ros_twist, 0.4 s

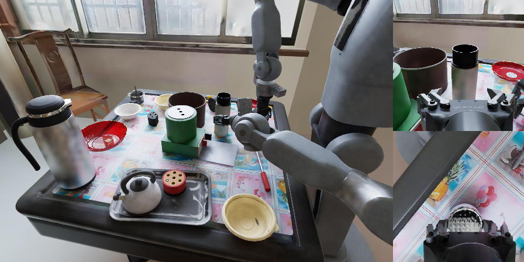R 235 -210 18, -1 0 -100, 77 64 -1, 66. L 385 -116 132, 31 -87 -38, -94 -34 0, 91. Camera 352 675 599, 16 -81 -57, -98 -20 0

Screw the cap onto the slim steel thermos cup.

right_twist: {linear: {x: 0.055, y: -0.009, z: 0.201}, angular: {x: 0.00, y: 0.00, z: 0.00}}
right_gripper: {position: 0.025}
left_twist: {linear: {x: 0.000, y: 0.000, z: 0.000}, angular: {x: 0.00, y: 0.00, z: 0.00}}
left_gripper: {position: 0.090}
